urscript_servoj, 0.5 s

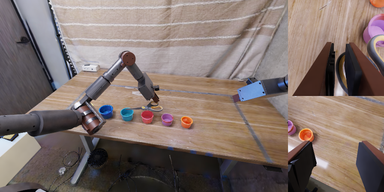R joints -30 78 85 -107 33 123 6, 668 -180 248, 54 34 -77, 54 -84 0, 41. L joints -142 -83 112 -81 -47 97 23, 742 174 97, 16 -53 -83, -94 -34 4, 10. Torso joints 455. Base. Head 20 36. Camera 144 26 558, 76 28 -58, 34 -94 0
servoj([-0.5198, 1.3636, 1.4758, -1.8647, 0.5741, 2.1427, 0.0963]) # right
rq_move(108) # right
servoj([-2.4862, -1.4522, 1.9546, -1.4144, -0.8226, 1.6919, 0.4095]) # left
rq_move(219) # left
set_torso([0.455])
set_base([0.000, 0.000, 0.0000])
set_head([0.3503, 0.6201])

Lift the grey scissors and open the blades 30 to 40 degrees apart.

rq_move(111) # right
servoj([-2.5899, -1.5580, 1.9594, -1.2161, -1.0884, 1.7846, 0.8577]) # left
rq_move(255) # left
set_base([0.000, 0.000, -0.0003])
